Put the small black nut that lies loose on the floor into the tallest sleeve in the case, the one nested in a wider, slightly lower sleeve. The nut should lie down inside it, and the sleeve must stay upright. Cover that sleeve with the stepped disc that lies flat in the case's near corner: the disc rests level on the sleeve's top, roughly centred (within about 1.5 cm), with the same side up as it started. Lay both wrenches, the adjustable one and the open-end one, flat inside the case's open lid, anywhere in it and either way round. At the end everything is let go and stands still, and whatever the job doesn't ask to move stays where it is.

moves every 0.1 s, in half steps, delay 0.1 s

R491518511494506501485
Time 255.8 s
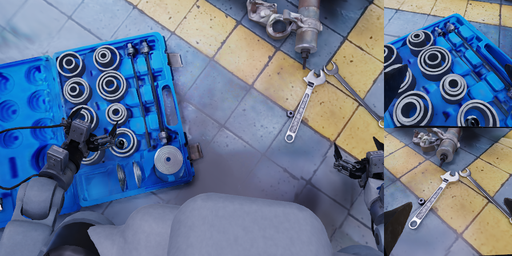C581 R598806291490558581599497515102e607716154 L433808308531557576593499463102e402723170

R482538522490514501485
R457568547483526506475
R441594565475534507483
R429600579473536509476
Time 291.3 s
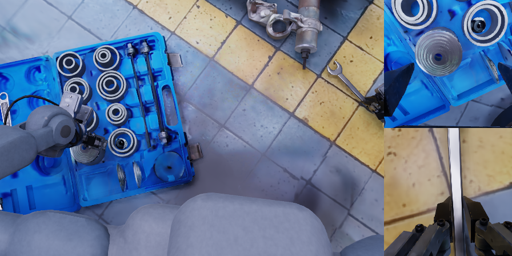C581 R624853327469588536576500566014e629726236 L426817290505600505594497467087e367683244

R385414485502476504490 L623490516512566484488
R365422482502472504490 L621488516512564486483
R362426478502470504490 L621488516512564486488
R360442476502470502490e508490483 L621490516512566484483
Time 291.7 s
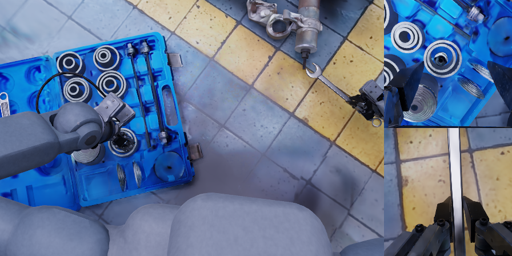C581 R604838323463587531564500576014e636716229 L451814295519598509568494427068e370687257

R358456475502468502490e499506492 L617490516512566486488
R352470471500468504490 L611492519512562486486
R352480471500468504490 L611492521512562486491
R353484469502468504490 L579496519509546491495
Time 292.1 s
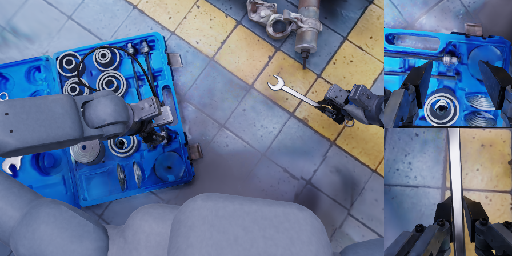C581 R582831318458588524549500587014e637716228 L473812297532595506531496405052e377690271

R353482469502468504490 L552496516507530495500
R355482469500468502490 L521502508504514500500
R355482469500468502490 L506502501
R355482469500468502490e460548539 L498504500
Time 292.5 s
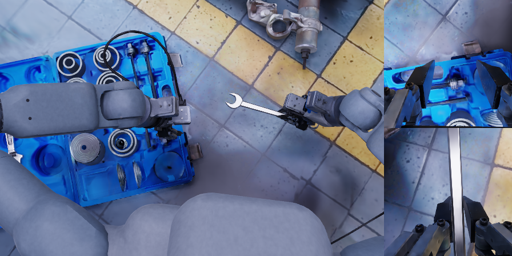C581 R550829310453587512526500597014e632722235 L486810300537593503506500400047e384690282

R357484469500468502490e455550544
R358482471500470504490 Le510480515
R365484470500470504490 Le512476519
R399486478502476502490 L496502502
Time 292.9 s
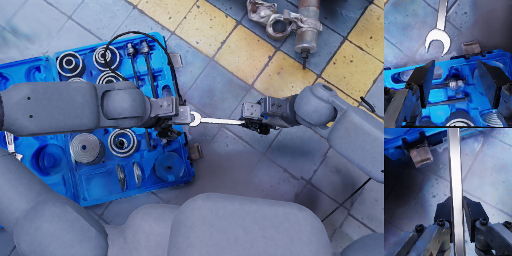C581 R523828304451587501504501600014e623731244 L486811300537593503506500400047e385689283

R430488484502484502490
R467494494500492500490
R488494499 Le507486509
R498496504 Le507486509
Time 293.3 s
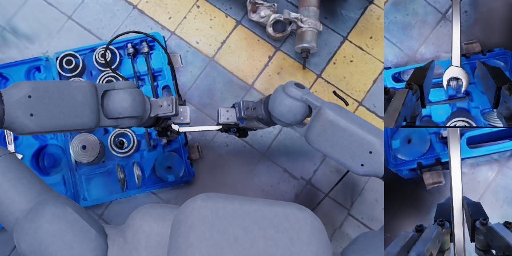C581 R510826300450587496494501600014e617735251 L486811300537593503506500400047e385688284

R498496502
hold
hold
hold
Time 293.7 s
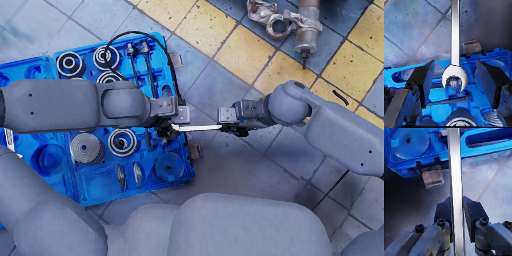C581 R510826301451587496494501600014e617734251 L486811300537593503506500400047e386686285

hold
hold
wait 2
L506512499
L514526498
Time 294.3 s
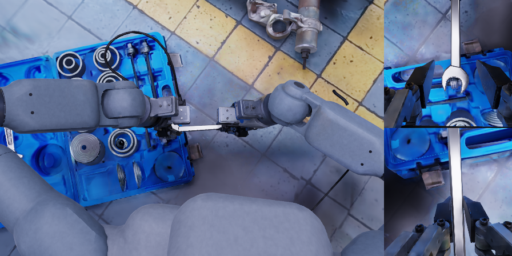C581 R510826301451587496494500600014e617734251 L486811300537593503506501400047e387687286

L524550497
L532564498
L526560499e545532537
L520550500e538524530
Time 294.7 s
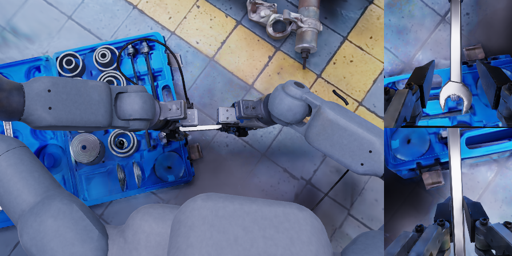C581 R510826301451587496494500600014e617734251 L491821300537593503506500400047e393692291

L508534501
L502522498
L500510498498500500460
L500504498498500500460
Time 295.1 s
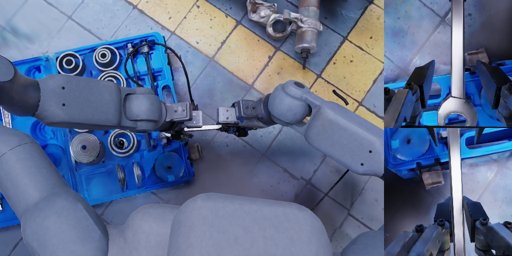C581 R510826301451587496494500600014e617734251 L494826300537593503506500400041e398696295

L500502498500500500465
L500500500500500500484
L500500500500500500485
L500500500500500500485
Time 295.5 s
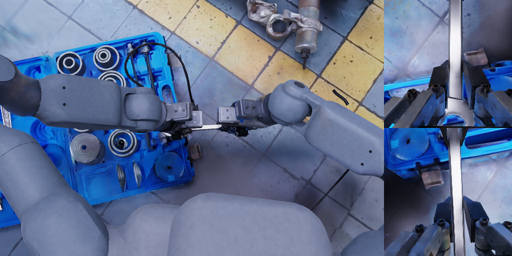C581 R510826301451587497494500600014e617734251 L494827300537593502506500400016e398696295

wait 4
R500500500500500500532
R500500500500500500532
R512484501500500500527
R526466501500500500510
R562446497 L479500494500492500490e489488493
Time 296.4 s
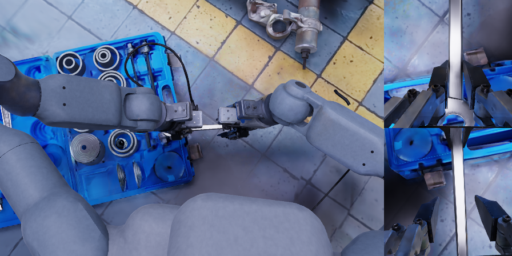C581 R511824300450587496493501600044e619732250 L494827300537593502506500400016e397696294

R589436485 L456500489500482500490e469488477
R614448472 L414502474500466500490
R622460461 L391500465500454498490
R599476466 L374502453496448498490
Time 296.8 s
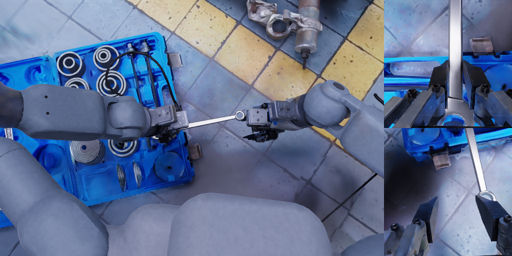C581 R530812296450587496494501600045e630721241 L481827299536593511525502403016e389694286

R567486474 L376500454496448498490
R528494485 L374500459498448500490
R511500495 L374500459498446500490e440476370
L374502457498446498490e453472375
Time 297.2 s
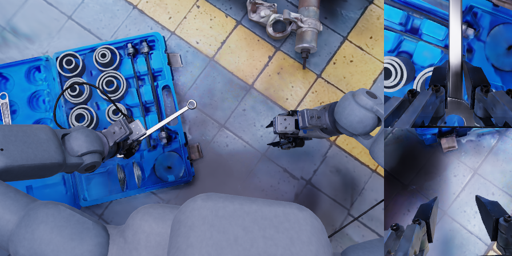C581 R543810292451587497494501600045e637713232 L453828292529593523559501419016e373689262

L372502461498446498490
L371502465500446500490
L367502465500446502490
L365504462498446502490
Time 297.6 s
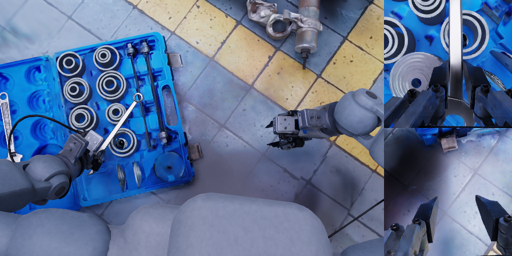C581 R543810292450587497494501600045e637713232 L427828285520593532586500448016e366682241

L365504466498446500490
L365508466500446500490
L361512464500448502490e502474482
L365518464498450502490e502482500
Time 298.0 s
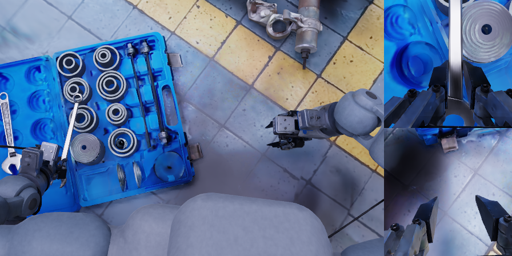C581 R542810292450587496494501600045e637713232 L400829278506593537599499486016e365676229

L365520466498450502490
L396540476500462502490
L425562481500474504490
L464582488498490502490
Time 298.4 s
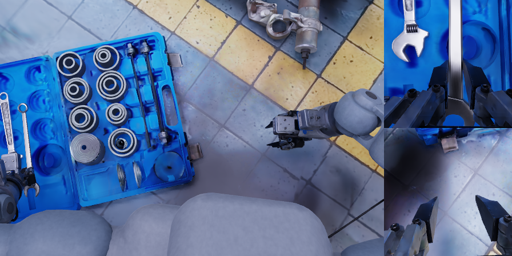C581 R542810292450587496494501600045e637713232 L377835272494593537598499518016e365677233

L485590494
L491572495
L491552493
L489532493e507530511
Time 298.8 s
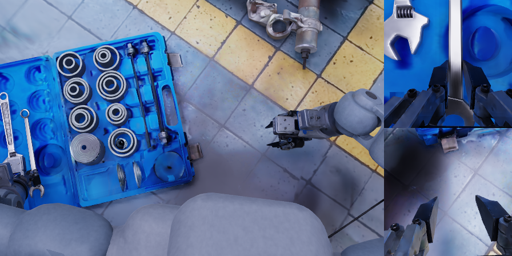C581 R542810292450587496494501600045e637713232 L375851272493593536598499521016e368690249

L496520496e502518500
L496508500500498500527
L498502502500498500527
L498500502500500500522
